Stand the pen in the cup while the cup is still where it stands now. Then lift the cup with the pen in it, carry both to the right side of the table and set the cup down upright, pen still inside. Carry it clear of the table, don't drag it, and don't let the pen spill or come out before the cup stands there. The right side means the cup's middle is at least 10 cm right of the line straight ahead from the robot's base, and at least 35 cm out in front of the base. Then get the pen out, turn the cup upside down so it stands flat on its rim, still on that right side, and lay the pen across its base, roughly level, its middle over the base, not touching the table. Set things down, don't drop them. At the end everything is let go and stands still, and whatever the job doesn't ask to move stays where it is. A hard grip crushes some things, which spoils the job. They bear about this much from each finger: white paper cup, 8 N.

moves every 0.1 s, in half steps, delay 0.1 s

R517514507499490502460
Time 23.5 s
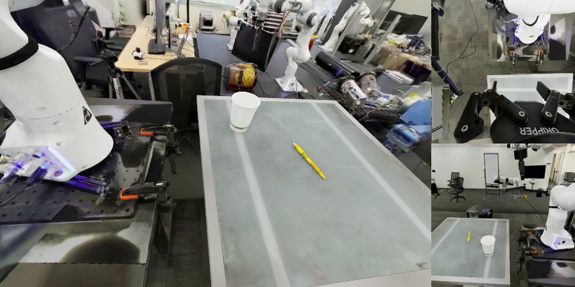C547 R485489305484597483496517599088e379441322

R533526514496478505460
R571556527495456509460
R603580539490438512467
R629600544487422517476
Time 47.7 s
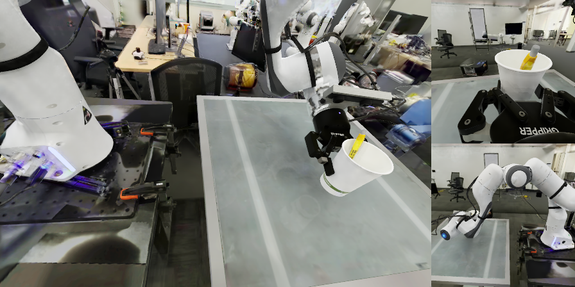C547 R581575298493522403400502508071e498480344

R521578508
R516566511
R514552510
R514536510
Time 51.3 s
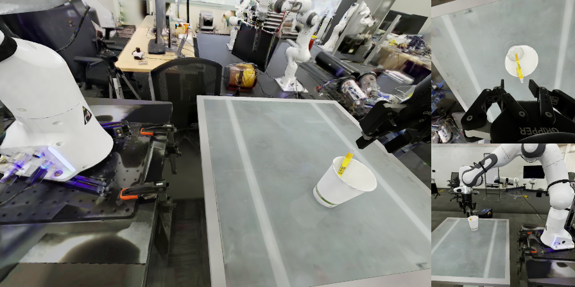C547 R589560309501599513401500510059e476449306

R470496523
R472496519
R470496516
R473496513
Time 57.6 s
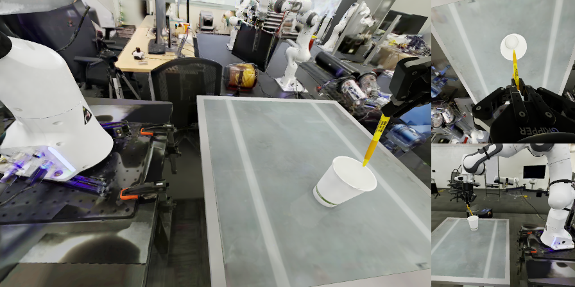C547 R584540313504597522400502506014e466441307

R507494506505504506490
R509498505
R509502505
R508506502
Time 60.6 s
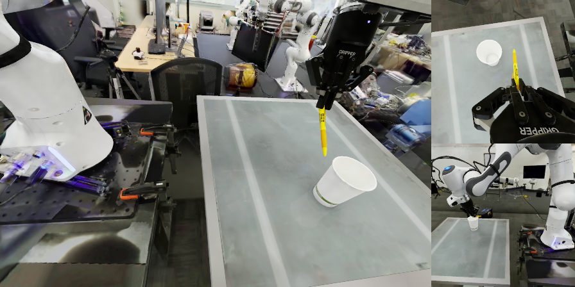C547 R564552331494587451400498509014e468440326

R453614547422498502490
R475650534441498501490
R498674522462498501490
R517674507479500500490
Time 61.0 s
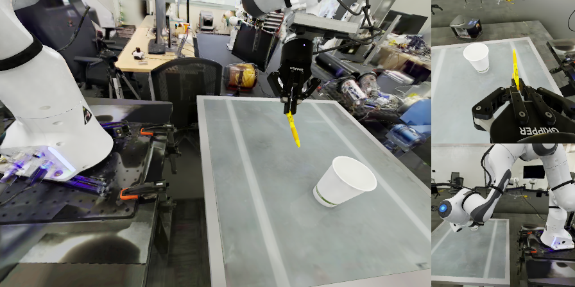C547 R553565338494564423400500508014e477449337

R524660495489502501490
R529630494
R527606502
R526580510
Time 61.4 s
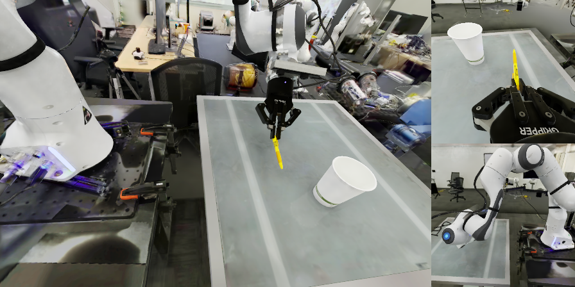C547 R553586337491557419400499510014e488462342

R523564513503496497490
R521552514503494497490
R519544512503494497490
R518536509503494497490
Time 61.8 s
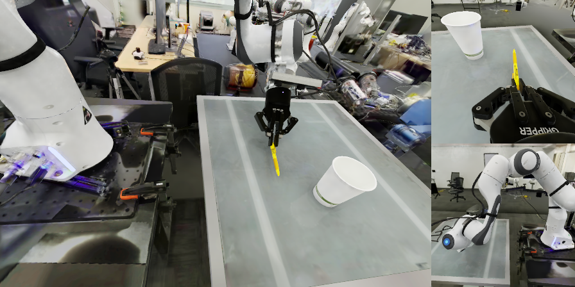C547 R554592337491557418401499510014e492467343

R516532509503496497490
R516530509505496497490
R516530509505496497490
R514530508505496497526
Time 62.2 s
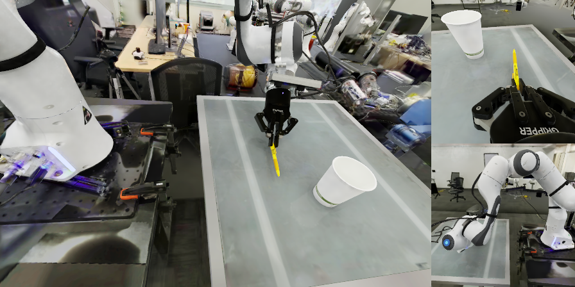C547 R554593337491557418401499510014e492468343

R511528505502496499526
R507520504500496500525
R503512503500498500516
R503482503500500500508
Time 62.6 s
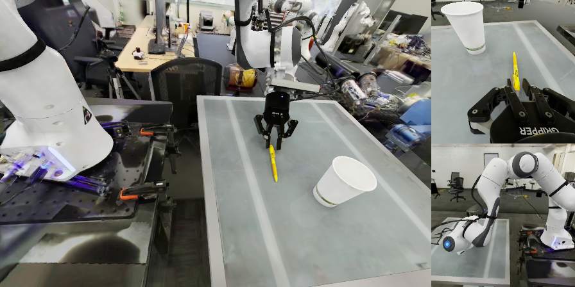C547 R556596338493558419400500508036e493470343

R501456502
R521418494496500501540
R534386483489500501540
R576394462476500505540
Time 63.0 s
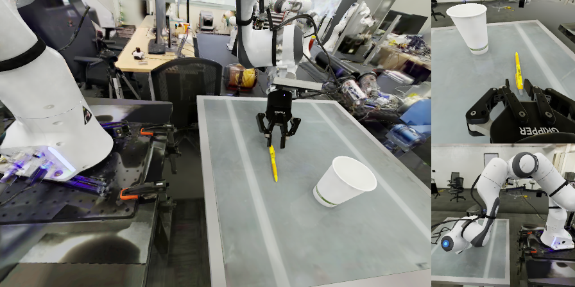C547 R559594338494558419400502509044e493470344

R611418447464500508539
R627458435455498510531
R631498430453496511522
R594530428455492512513
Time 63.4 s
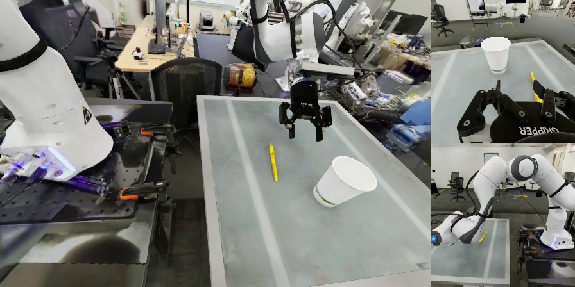C547 R575580331496545411400504506079e494474346

R558542423457488510500
R525534436466488509500
R506516452474490509500
R500496473485496508500
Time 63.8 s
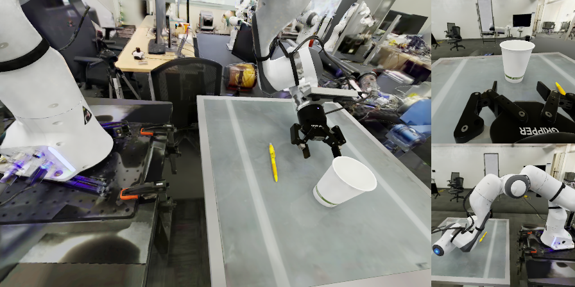C547 R585588320503527404400503498088e499490350

R497484489492500506500
R495480496496502505500
R495480496
R491482495496502505500
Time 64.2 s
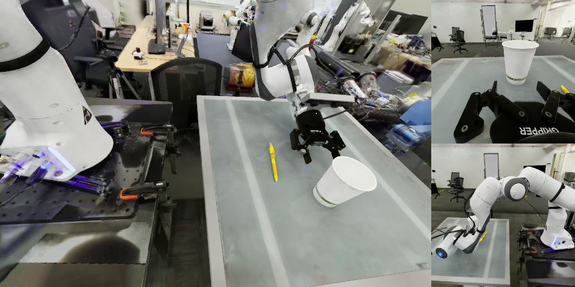C547 R586589318505524403400502496088e500493350

R492482493496502505500
R492484493496502505500
R493486496
R494488498
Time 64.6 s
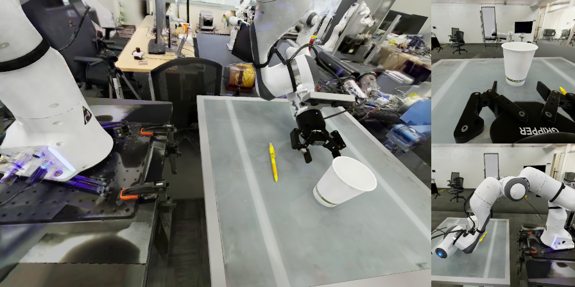C547 R585588318504523403400501496088e500493350

R496492499
R496496501
R496498501
R494502500
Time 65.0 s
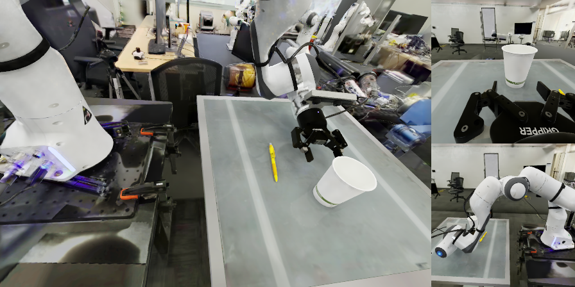C547 R585587317503522402400500497088e499492350

R494502500
R494502500
R496502501
hold
hold
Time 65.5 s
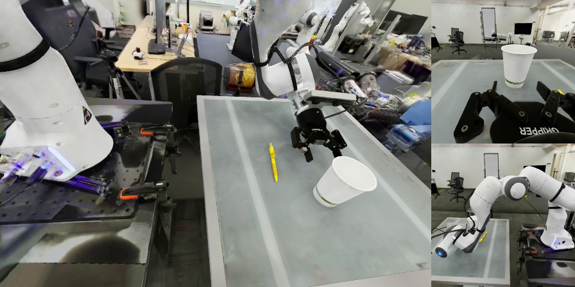C547 R585587317503522402400500497088e499492350

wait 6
R500504479502504499500
R499506460502506499500
R497506439502510499500
R495506424502512499500
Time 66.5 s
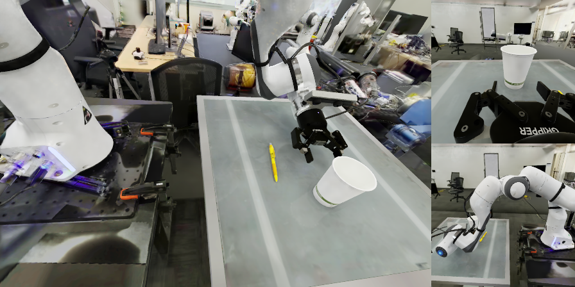C547 R584587315502522402400499498088e500492349

R496506422502512499500
R495506426502512499500
R497506441502510499500
R499506454503508497500
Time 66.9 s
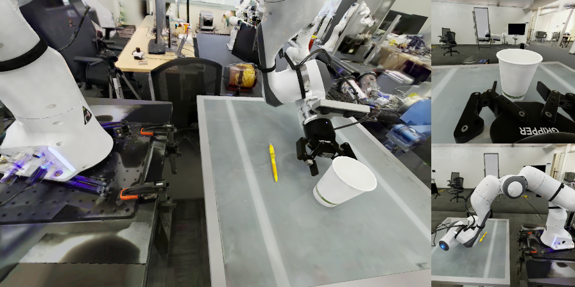C547 R583586304495521402400499505088e501491345

R499508466503504497500
R502508473505504497500
R503508484
R503506490
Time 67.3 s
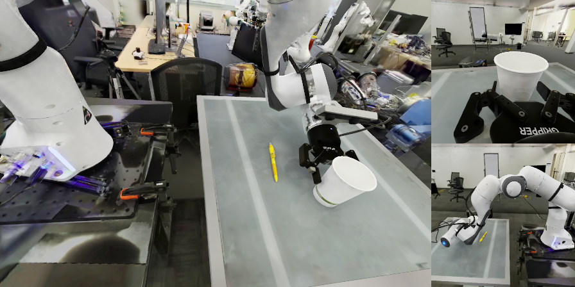C547 R582587299492521403400499508088e502491342

R504506493
R506506495
R506506495
R506508495
R504506495501498498483
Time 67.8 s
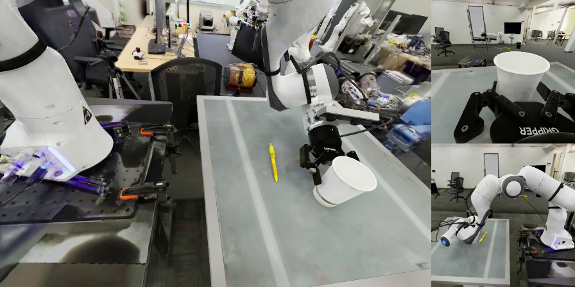C547 R582587298491522403400499509088e502491342

R503502497500498500483
R500500500500500500487
hold
R501500504
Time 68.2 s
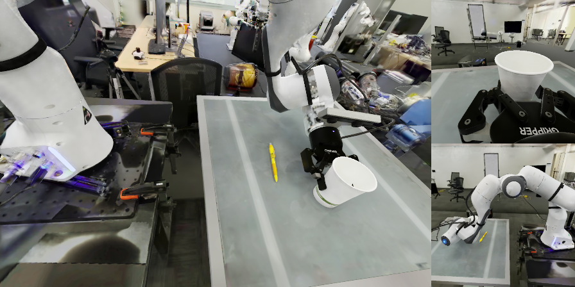C547 R583588297492523403400500509071e502491342

hold
R501486502497502491500
R500474500497504480500
R499462498496508465500
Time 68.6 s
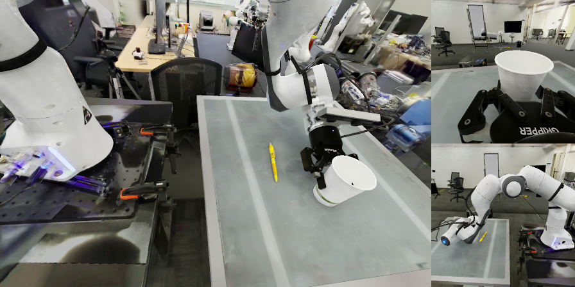C547 R583587298492523403400502509071e502491342

R497454497496510455500
R495456494496516436500
R494462492494518421500
R495466490493522404500
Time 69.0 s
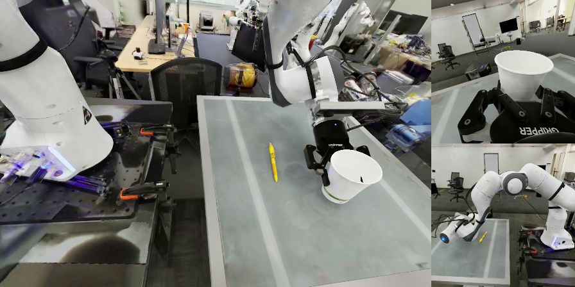C547 R583581297492523403405527514071e500487343

R495468488490524391500
R495470490491528383500
R495472490489528380500
R495478490490528378500
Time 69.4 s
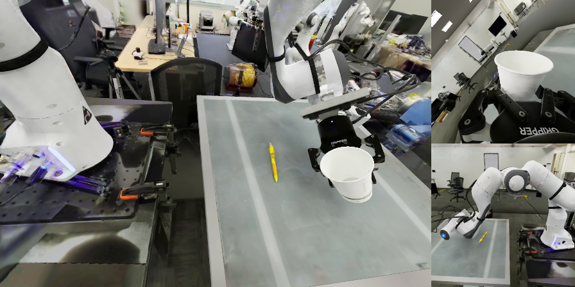C547 R583576295492523403436574523071e499483344

R497484491490528378500
R497490491491528376500
R497492491489528376500
R497492491488528378500
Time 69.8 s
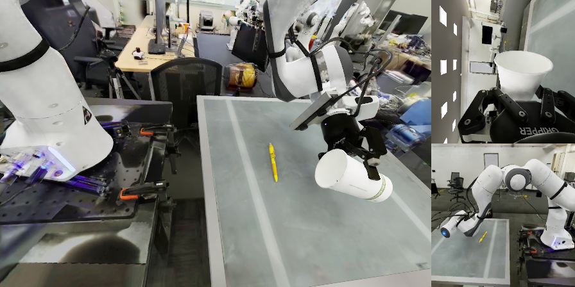C547 R582574294492523403497597523071e498480345

R498494491488528378500
R498500491490528378500
R500506492490526378500
R500510492490526385500
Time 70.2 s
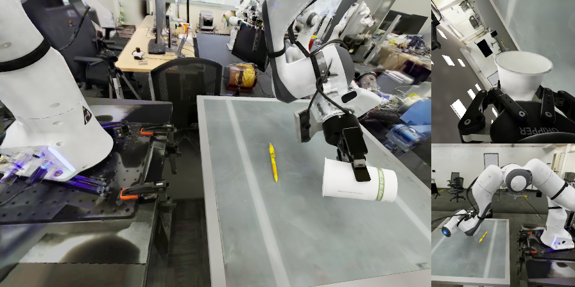C547 R581573292492523403559579514071e497480347

R500512494488524390500
R502512494491522403500
R503514497490520414500
R505516497491516431500
